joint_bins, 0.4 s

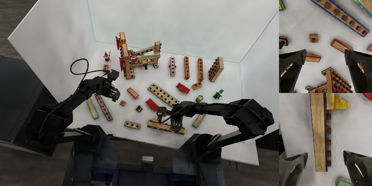R joints 42 -7 61 0 35 -38, 143 -151 78, 0 0 -100, 98 -18 0, 68. L joints -16 -19 51 0 47 6, 245 225 166, 19 -3 -98, 37 93 4, 68. Camera -197 31 996, 50 3 -87, 7 -100 1

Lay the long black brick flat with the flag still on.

128 138 130 129 117 125 255 128 128 128 128 128 128 255
